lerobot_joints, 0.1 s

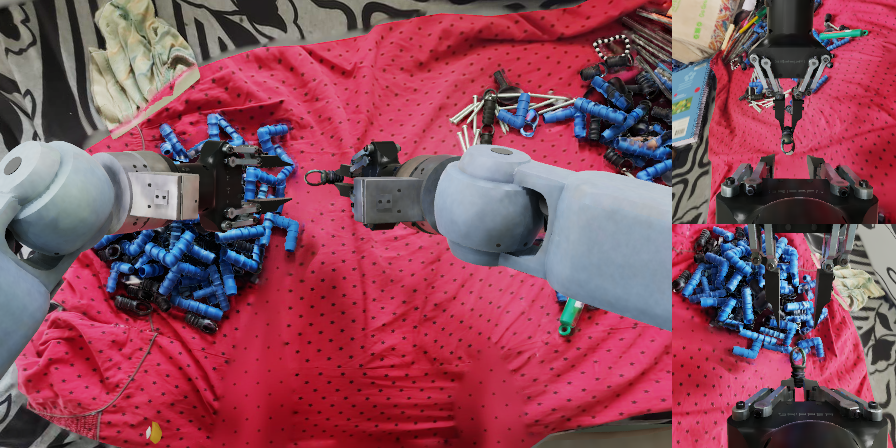R joints 33 59 -82 92 47 -32 -13, 595 20 125, 44 41 -80, 88 -5 47, 11. L joints 0 -40 34 -89 -14 9 51, 580 81 157, 31 -64 -70, -89 7 -46, 36. Camera 179 44 1107, 34 -2 -94, -5 -100 0
{"right_j1.pos": 32.7, "right_j2.pos": 58.7, "right_j3.pos": -81.5, "right_j4.pos": 91.9, "right_j5.pos": 46.9, "right_j6.pos": -31.6, "right_j7.pos": -12.9, "right_grip.pos": 10, "left_j1.pos": 0.3, "left_j2.pos": -40.1, "left_j3.pos": 33.8, "left_j4.pos": -88.9, "left_j5.pos": -13.7, "left_j6.pos": 9.0, "left_j7.pos": 50.9, "left_grip.pos": 35}

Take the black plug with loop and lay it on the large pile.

{"right_j1.pos": 32.1, "right_j2.pos": 58.5, "right_j3.pos": -80.7, "right_j4.pos": 93.2, "right_j5.pos": 48.2, "right_j6.pos": -32.8, "right_j7.pos": -10.9, "right_grip.pos": 0, "left_j1.pos": 0.7, "left_j2.pos": -40.5, "left_j3.pos": 33.9, "left_j4.pos": -89.7, "left_j5.pos": -13.1, "left_j6.pos": 9.5, "left_j7.pos": 49.9, "left_grip.pos": 35}
